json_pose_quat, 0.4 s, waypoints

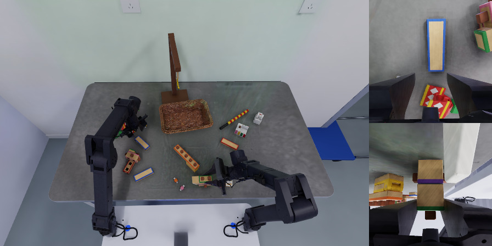R 188 -121 56, -3 86 -51, -100 -4 -1, 31. L 444 224 65, 4 0 -100, -69 72 -3, 45. Camera -92 -8 955, 56 -2 -83, -3 -100 1
{"right": {"position": [0.188, -0.121, 0.056], "rotation": [0.346, -0.626, 0.601, 0.357], "gripper": 0.031}, "left": {"position": [0.444, 0.224, 0.065], "rotation": [0.018, -0.374, 0.927, -0.009], "gripper": 0.045}}

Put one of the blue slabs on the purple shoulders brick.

{"right": {"gripper": 0.000}, "left": {"position": [0.436, 0.228, 0.042], "rotation": [0.000, -0.380, 0.925, -0.001], "gripper": 0.046}}
